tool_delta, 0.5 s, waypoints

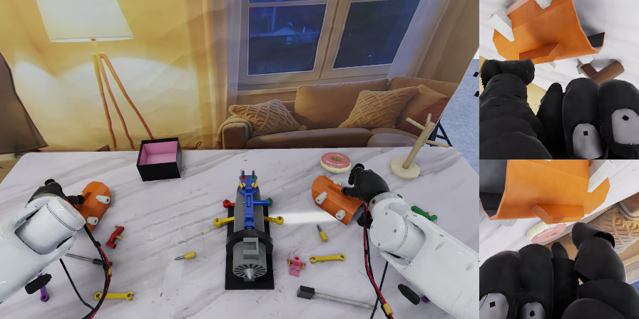R 293 606 508, -49 71 50, -71 0 -70, 21, tips -53 -115 189, -43 -144 198, -50 -116 104, -25 -109 113, -14 -106 108. L -472 599 464, 13 74 66, -98 0 20, 27, tips -20 119 208, -8 144 207, -23 116 122, -2 109 119, 11 106 111. Camera 703, -1 70 71, 100 2 0

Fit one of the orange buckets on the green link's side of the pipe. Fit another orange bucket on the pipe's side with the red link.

R515501535499501500503t501499500i500500500r500500500 L513500540501499501503t501501500
